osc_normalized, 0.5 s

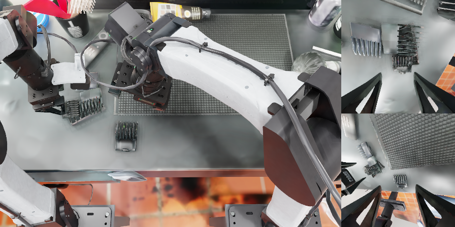R 262 76 102, -1 31 -95, -23 -93 -29, 73. L 287 268 40, -11 -12 -99, -96 -23 13, 67. Camera 7 3 701, 34 -1 -94, -1 -100 1

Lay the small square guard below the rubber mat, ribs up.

[0.000, 0.000, 0.000, 0.000, 0.000, 0.000, -0.50, -0.009, -0.008, -0.056, -0.002, 0.000, -0.001, -0.35]
